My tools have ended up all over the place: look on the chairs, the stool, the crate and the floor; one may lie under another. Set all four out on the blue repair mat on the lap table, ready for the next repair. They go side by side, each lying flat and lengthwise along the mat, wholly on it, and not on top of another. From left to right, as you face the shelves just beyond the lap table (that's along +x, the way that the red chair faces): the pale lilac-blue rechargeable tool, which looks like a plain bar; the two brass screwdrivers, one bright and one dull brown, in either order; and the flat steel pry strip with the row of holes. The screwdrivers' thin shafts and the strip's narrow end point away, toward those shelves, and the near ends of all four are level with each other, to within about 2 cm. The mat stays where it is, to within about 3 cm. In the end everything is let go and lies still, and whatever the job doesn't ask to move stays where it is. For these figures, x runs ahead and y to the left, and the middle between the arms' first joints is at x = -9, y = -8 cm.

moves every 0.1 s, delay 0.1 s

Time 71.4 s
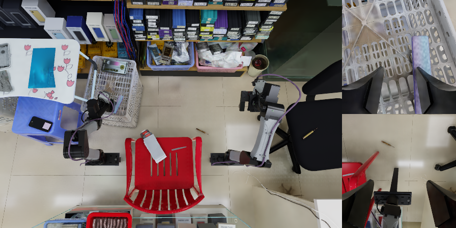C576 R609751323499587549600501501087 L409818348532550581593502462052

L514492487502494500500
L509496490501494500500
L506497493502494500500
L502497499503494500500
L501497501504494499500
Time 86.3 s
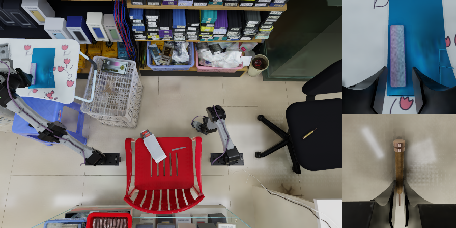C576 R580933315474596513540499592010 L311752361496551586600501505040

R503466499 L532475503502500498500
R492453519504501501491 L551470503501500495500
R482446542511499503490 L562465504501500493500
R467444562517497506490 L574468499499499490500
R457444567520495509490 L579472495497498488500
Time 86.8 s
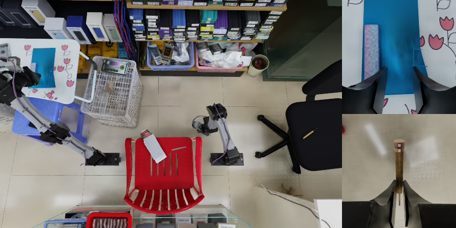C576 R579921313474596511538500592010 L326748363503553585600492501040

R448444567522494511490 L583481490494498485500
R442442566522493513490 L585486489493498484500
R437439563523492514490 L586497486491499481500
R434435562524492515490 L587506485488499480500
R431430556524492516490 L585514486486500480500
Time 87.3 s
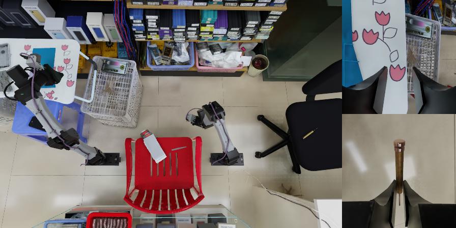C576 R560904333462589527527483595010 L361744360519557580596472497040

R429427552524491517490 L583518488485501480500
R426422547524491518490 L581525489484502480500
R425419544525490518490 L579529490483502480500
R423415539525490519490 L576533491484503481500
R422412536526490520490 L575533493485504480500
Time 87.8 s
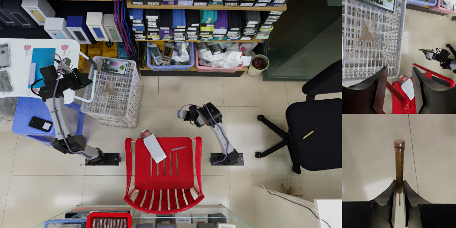C576 R536885344445575538516465592010 L396756354542567562585447499040

R420408533527491521490 L571538494485505478500
R418404532528491522490 L569540494484506476500
R418399530529492522490 L559546493483505472500
R420395530530493523490 L552553493482504469500
R422390529531495524490 L542557494481502469500
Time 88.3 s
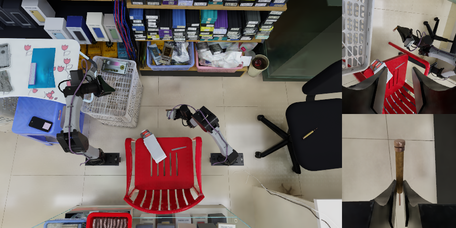C576 R509866347428556541509448585010 L421777348564566539568427510040

R425388528533496524490 L536556495482502470500
R427385526534498524490 L534539501489501477500
R428382525535499524490 L534524505495501483500
R431382522536501524490 L531510509500501489500
R435386519535502524490 L526505509501501493500
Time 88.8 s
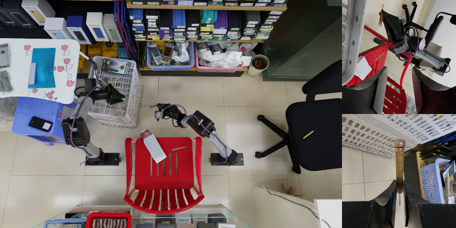C576 R480841350414528543512428569010 L433797346581552527546415527040

R445399514533504523490 L518504507500501495500
R454415509529505520490 L512505503499500496500
R468437506524506516490 L509506500497501497500
R477448504520507514490 L508506498497501498500
R486453505517507513490 L508506497497501498500
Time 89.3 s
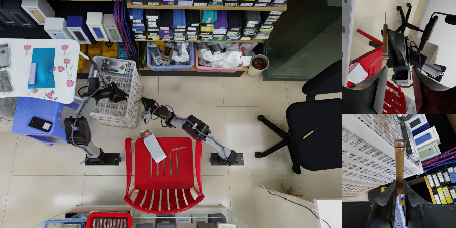C576 R457815351410497544525414545010 L437797348582549529543413525040

R492455506515507513490 L508506497497501498500
R498459507512506512490 L508506497497502498500
R502463507510506511490 L506506497497502498500
R504467507508506510490 L503504498
R504469507507505510490 L501501499
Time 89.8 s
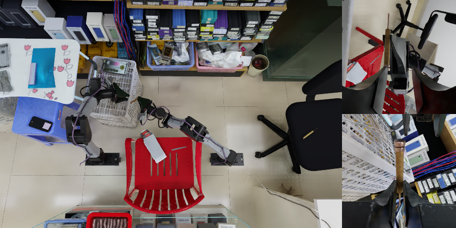C576 R452811350411490545529411537010 L438799348583548527542413526040

R504469506507505510490
R504470506506504510490
R504470506506504510490
R503472505506504509490
R503478503505503507490
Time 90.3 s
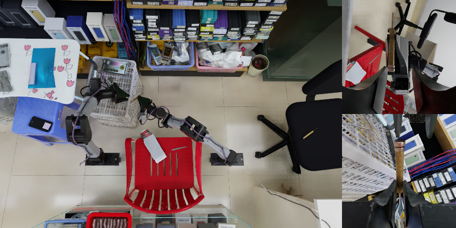C576 R452807351413485546533412534010 L439799348584548526541413526040

R502486501503502504490
R501494500
R500498499
hold
hold
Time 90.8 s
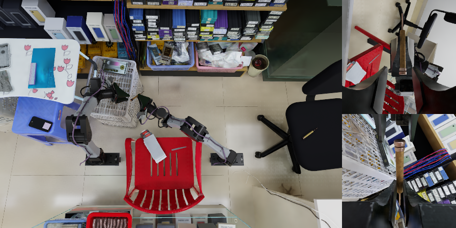C576 R453803352415479548538412529010 L439799348584548526541413526040

hold
L501500500
L502500500
L507500500
L512500501
L516502501
L517504502
L515506504
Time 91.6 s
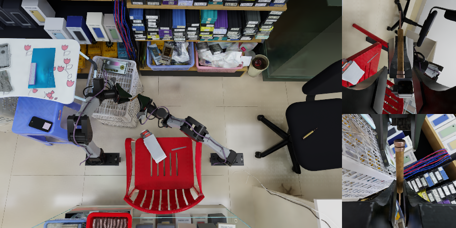C576 R453803352415479548538412529010 L443799346585547524541413526040

L513506506502498502500
L507505508502497503500
L503506509502497504500
L499507508501496504500
L498507507501496504500
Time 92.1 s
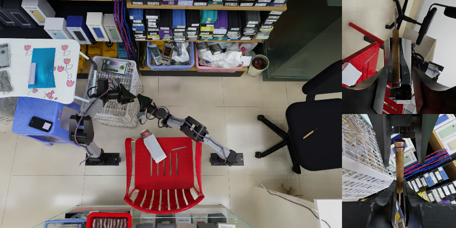C576 R453803352415479548538412529010 L448799346586546523540412525040

L498507507501496503500
L498506506501497503500
L498505506501497503500
L497505506501497504491
L498505506501498503491
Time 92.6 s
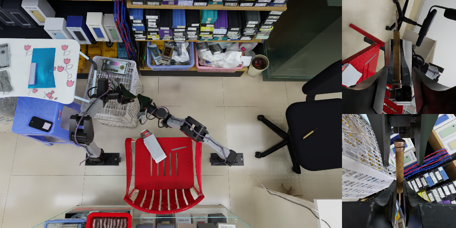C576 R453803352415479548538412529010 L448800346585546524540412526038

L498503504501498502495
L499502503
hold
R500498500
R500498500 L500500499500500500491
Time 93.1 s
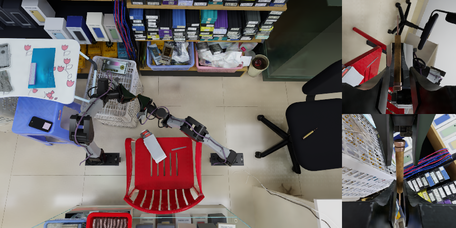C576 R453804352415480548537412530010 L448801348584548527542413526031

R500498500 L500500499500501500491
R500498500 L500500499499501500495
R500498500
R500498500
R500498500
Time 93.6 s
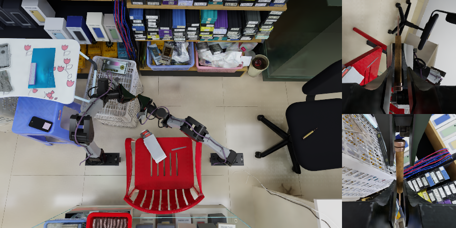C576 R453804352415480548537412530010 L448801348583548527542413526023

R500498500 L500498499500500500477
R500498500 L500498500500500500477
L501498500500501499490
L501498500500501499490
L501498500500500499490
L500497500
L501498500
L501498500
L500498500
L500498500
L500498500
L500498500
L500498500
L501498500
hold
L500498500
L500498500
hold
L501498500
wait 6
R500499500500500500521
R500499500500500500521
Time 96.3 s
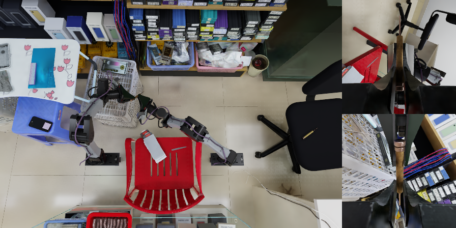C576 R453804352415480548537412530012 L448801348583549526542413527011

R500499500500500500517
hold
L499502501
L498502501
R501501500 L498502501
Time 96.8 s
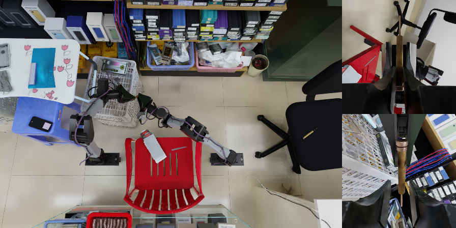C576 R453803352415480548538412530030 L448800347584547526540413527011

L499502501
R505503498 L499502501
R508503495 L499502501
R517503491 L498502501
R523500488 L497501500
R537494499496501501500 L493498499
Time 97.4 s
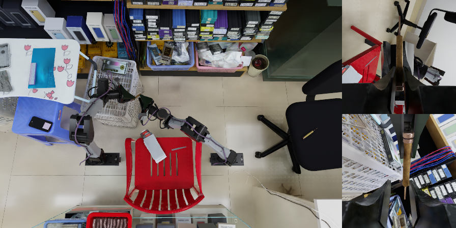C576 R457807350414484549534411532030 L448801347584547526541413527011

R548484511492503501500 L489496497
R560473524486506502500 L480488498502499503490
R571468538482510502500 L472479499503498504490
R578480538476512500500 L462462505509495507490
R581496532472512497500 L458449511514494510490
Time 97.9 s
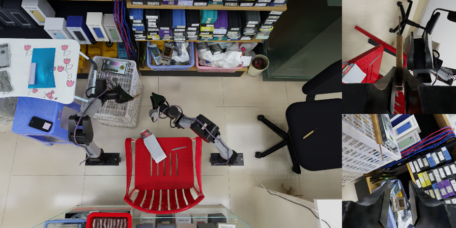C576 R478799354417494556534415541030 L444799347583549527543413525011

R582511521469513496500 L453438512520492515490
R583519515468513496500 L449435511521490519490
R584523508468515498500 L443435506521488522490
R586523504468516499500 L439436503521487524490
R587523499469517501500 L434440499520486526490
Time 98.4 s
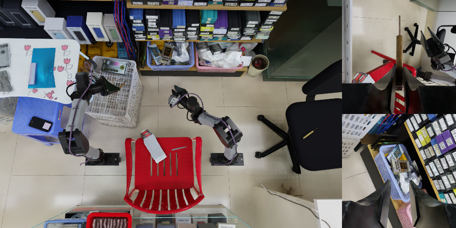C576 R513793363430515570542430557030 L426774354569551551558418504011

R587522495470518502500 L430443496519486526490
R587522491472520504500 L425449496518486526490
R587523488472521505500 L421453496518485526490
R586522484474523506500 L417461497516486526490
R586521482475524507500 L415465498515486526490
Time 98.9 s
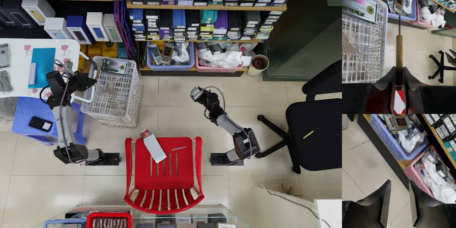C576 R550793362449533580561449560030 L398751356542550576580440495011

R586519478476525508500 L412472502514488527490
R585518476477526509500 L410481505511489527490
R584517472478528510500 L408498510506491525490
R583517469479529511500 L406512514503492524490
R581516466480530511500 L408522514500494522490
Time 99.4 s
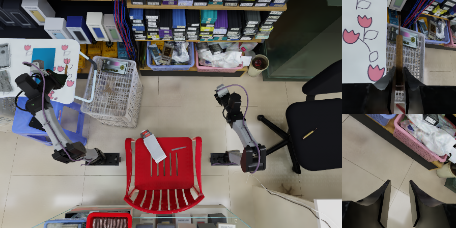C576 R587792356476546586584466542030 L364740357515543589595469499011

R581515464481531512500 L411524513500495522490
R578512461482531513500 L419520510500496521490
R577506461483532513500 L426518508500497520490
R575498461486532513500 L437514506501498518490
R574492461487532513500 L445512504501498516490
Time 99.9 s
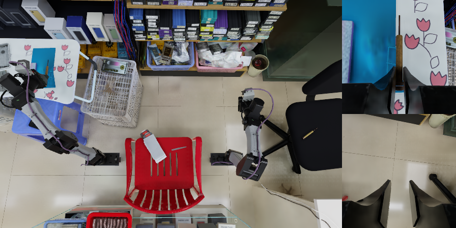C576 R622794341507560579598482505030 L335750361501547588599489504011

R573491458488532513500 L456510502501498512490
R572492457488532514500 L464506502501498510490
R571495459489531515500 L473502502501498508490
R571499459488530516500 L479500502501498506490
R571499462490528516500 L482499502501498504490
